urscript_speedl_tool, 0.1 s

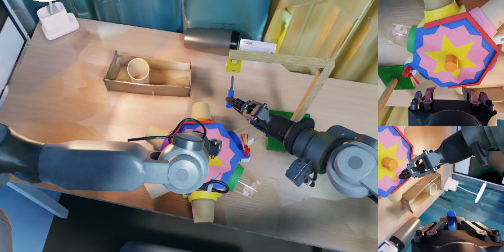R 93 753 398, -64 41 65, -50 -86 6, 16. L 39 899 367, 19 85 50, -96 6 26, 53. Camera 1089, 0 91 41, 100 0 0

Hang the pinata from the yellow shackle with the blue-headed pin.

speedl(in_tool([0.000, 0.000, 0.000, 0.00, 0.00, 0.00]), a=5) # right
rq_move(255) # right
speedl(in_tool([0.072, -0.018, 0.021, -0.29, 0.13, -0.32]), a=5) # left
rq_move(102) # left
